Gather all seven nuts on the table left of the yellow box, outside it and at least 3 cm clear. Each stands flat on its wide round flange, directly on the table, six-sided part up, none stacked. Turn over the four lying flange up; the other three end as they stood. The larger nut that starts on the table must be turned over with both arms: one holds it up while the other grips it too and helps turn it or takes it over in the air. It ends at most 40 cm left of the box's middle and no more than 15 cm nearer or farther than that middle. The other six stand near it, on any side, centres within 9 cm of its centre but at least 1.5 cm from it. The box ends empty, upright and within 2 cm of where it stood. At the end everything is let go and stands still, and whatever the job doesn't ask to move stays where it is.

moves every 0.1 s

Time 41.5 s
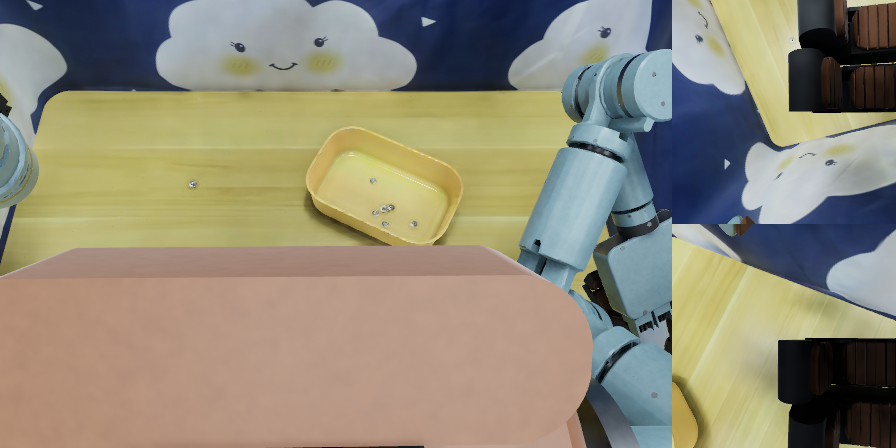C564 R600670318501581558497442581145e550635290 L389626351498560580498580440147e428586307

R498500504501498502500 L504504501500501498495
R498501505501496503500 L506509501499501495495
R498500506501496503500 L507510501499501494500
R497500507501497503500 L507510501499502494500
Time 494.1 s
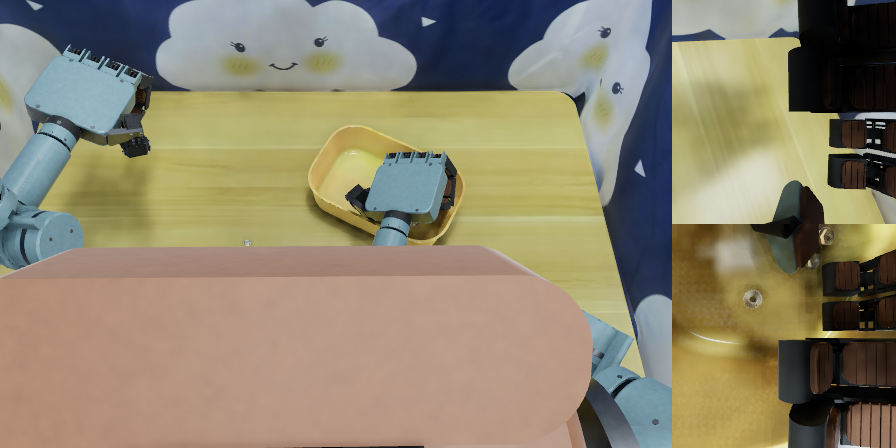C564 R532709365532595497438519424016e556656273 L425669372485599502490496599021e406577315

hold
R499502500
R500503499
hold
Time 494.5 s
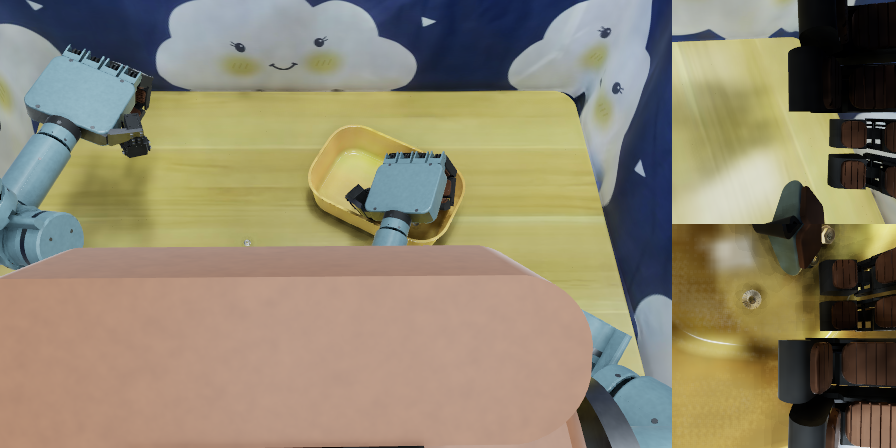C564 R532709365532595498438519424013e555656273 L425669372485599502490496599021e406577315

hold
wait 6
R500501500
R499502500500500500494
R500503500500500500494
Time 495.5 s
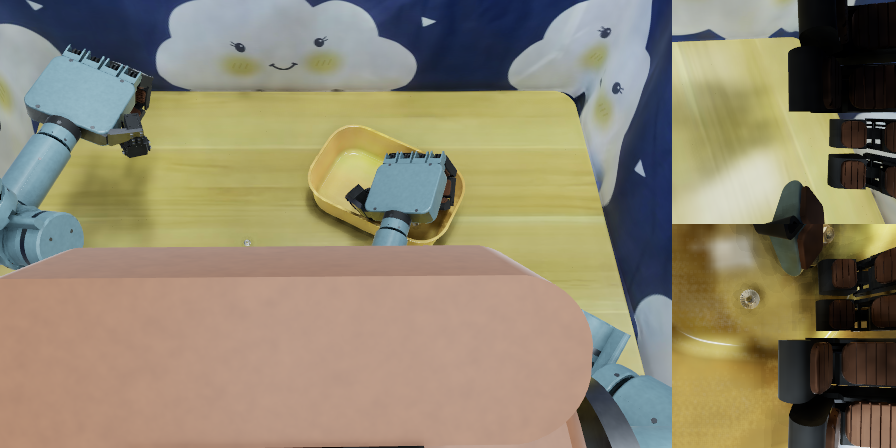C564 R532709366533594498438520424008e555656273 L425669372485599502490496599021e406577315

hold
hold
R500498499
R499496499
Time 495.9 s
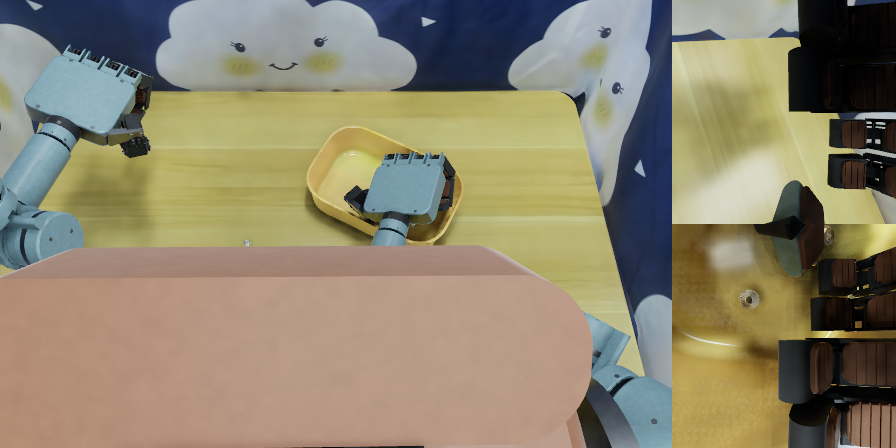C564 R531709365532595498438519423007e555656273 L425669372485599502490496599021e406577315

R500497500
R500497500
hold
hold
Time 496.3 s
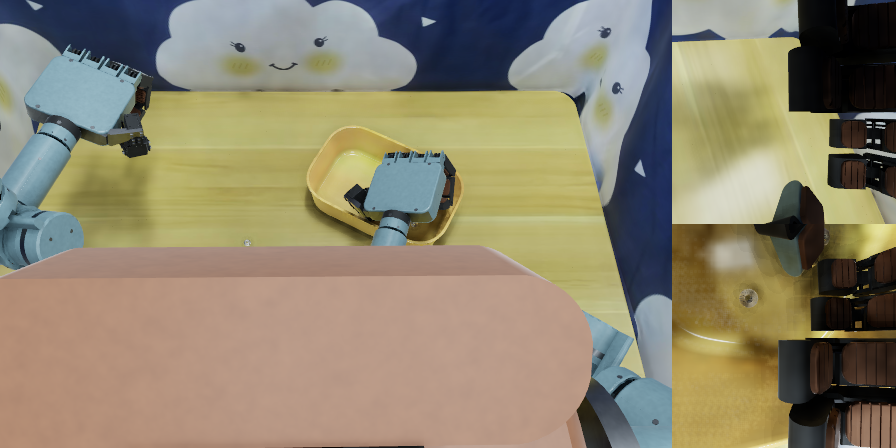C564 R531708365532595498438519423007e556657273 L425669372485599502490496599021e406577315

hold
hold
R500499500
R500497500
R500496500
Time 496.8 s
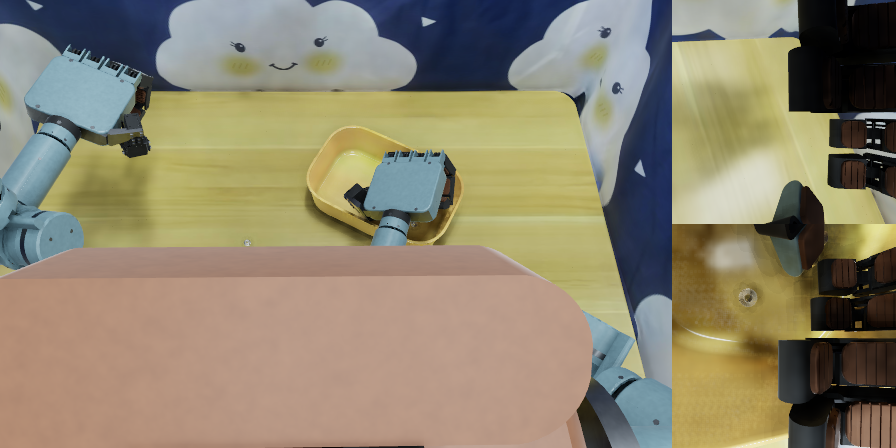C564 R531707365532595497438519423007e556657273 L425669372485599502490496599021e406577315

R500495500
R500493500
R500491500
R500490500
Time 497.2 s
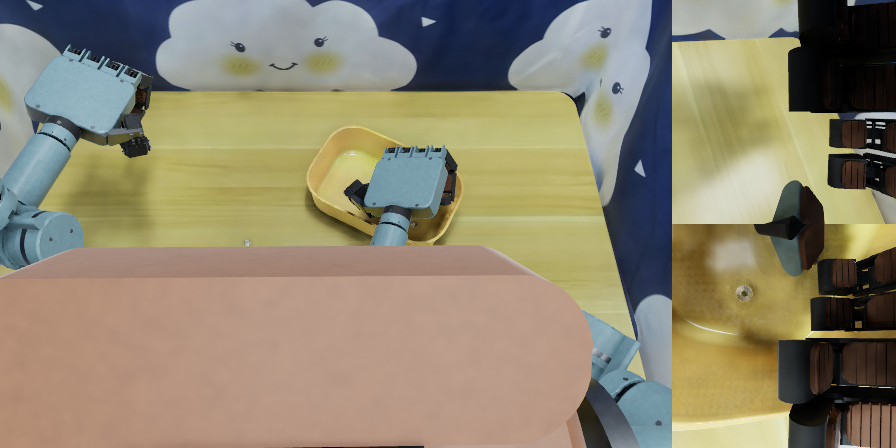C564 R531704365532595497439519423007e558658272 L425669372485599502490496599021e406577315

R500489500
R500489500
R500488500
R500487500
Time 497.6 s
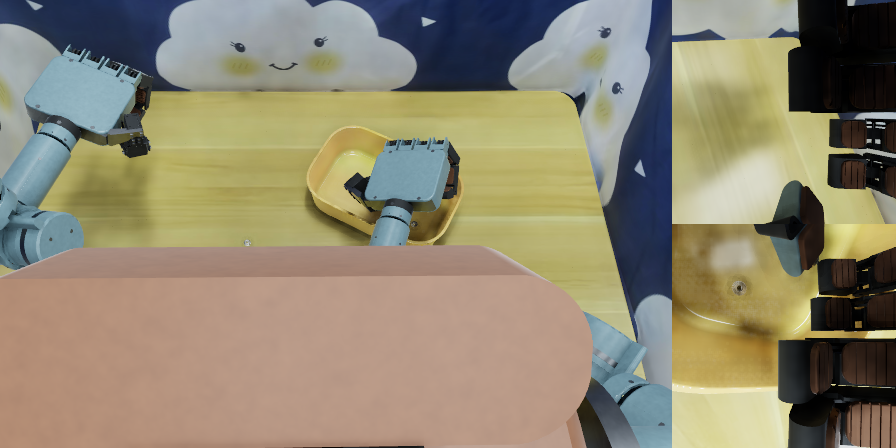C564 R531699365532595498439519423007e560659271 L425669372485599502490496599021e406577315

R500486500
R498485499
R495485498499500502500
R491486495497500503500
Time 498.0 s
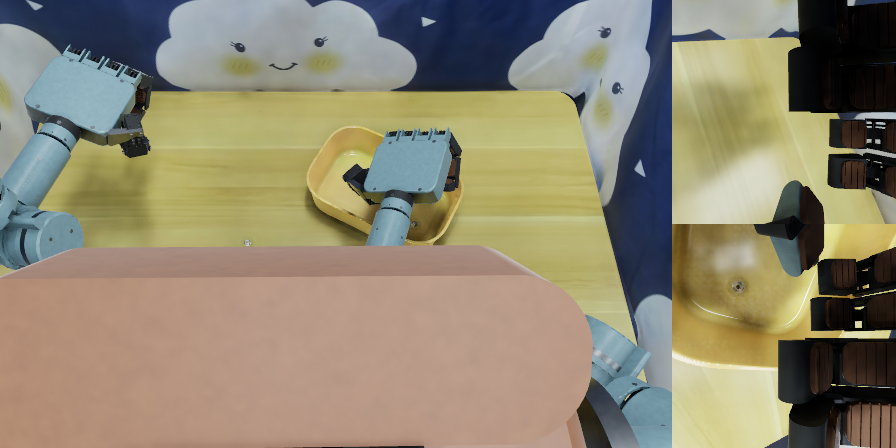C564 R530693364531595497438518423007e560660271 L425669372485599502490496599021e406577315

R488486492496500503500
R488490492496500503500
R488494493496500504500
R491497495497500503500
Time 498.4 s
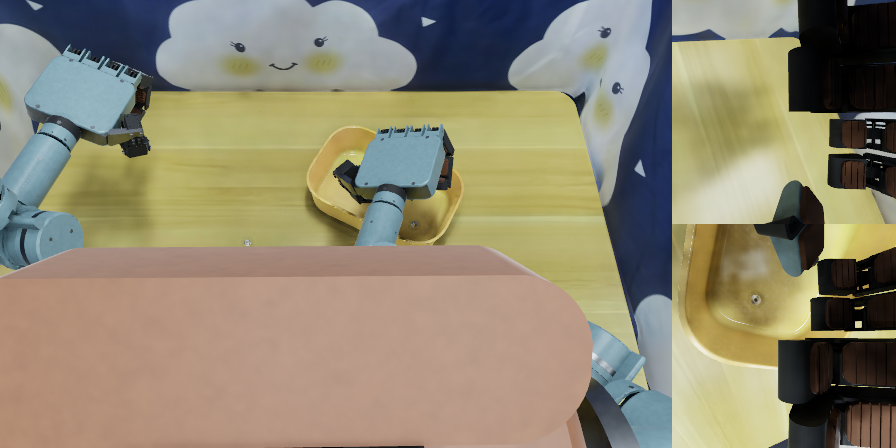C564 R526689361528596490438510422007e557658270 L425669372485599502490496599021e406577315

R491498495497500502500e499498505
R490498494497500503500e498497505
R492497496498499503500
R491499495497499502500
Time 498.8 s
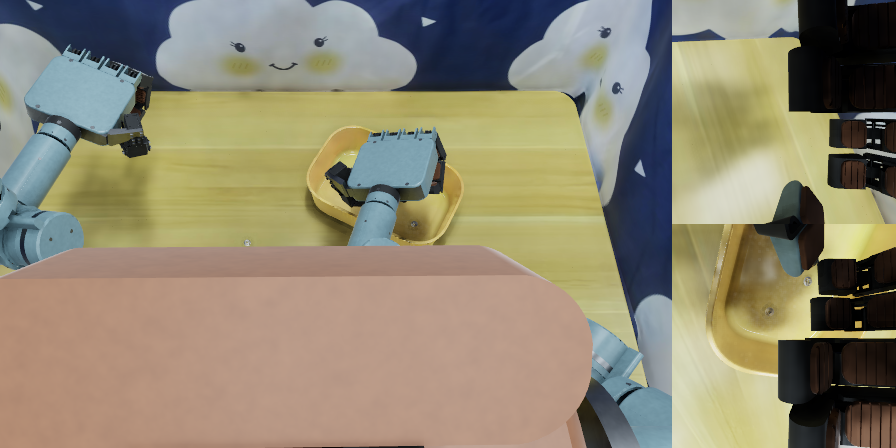C564 R522689359524596486438504422007e556657270 L425669372485599502490496599021e406577315

R489499494497499502500
R490499495497499502500
R490499495497498503500
R489498494497497503500e502500504
